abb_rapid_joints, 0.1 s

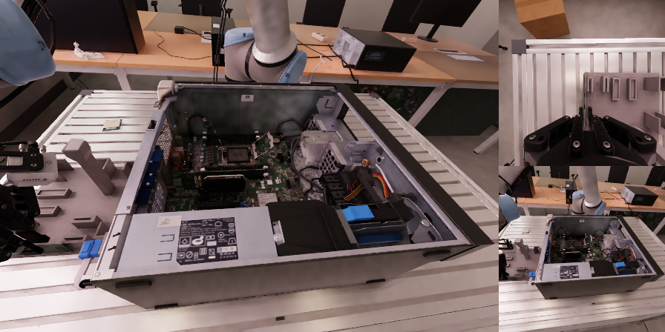R joints 42 -60 94 -125 -90 -136, 529 -384 47, 0 0 -100, -100 3 0, 14. Camera 689 -77 389, -67 13 -73, 12 99 7
MoveAbsJ [42.4,-59.9,94.0,-124.9,-90.5,-135.8], vmax, fine, tool0;
g_MoveTo 13.9;

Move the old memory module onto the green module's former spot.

MoveAbsJ [42.4,-59.0,94.5,-126.2,-90.6,-135.7], vmax, fine, tool0;
g_MoveTo 13.4;
